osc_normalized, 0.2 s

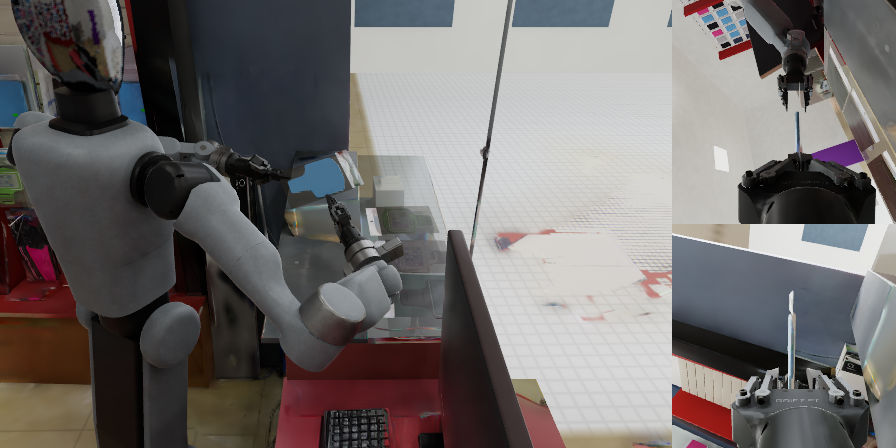R 434 -245 171, 57 79 21, 34 1 -94, 37. L 476 -84 188, 5 -100 1, 34 1 -94, 2. Camera -588 -895 765, 75 46 -48, 53 -85 0

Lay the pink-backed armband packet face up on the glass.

[0.111, 0.161, 0.041, -0.003, -0.002, -0.007, 0.50, 0.000, 0.000, 0.000, 0.000, 0.000, 0.000, 1.00]
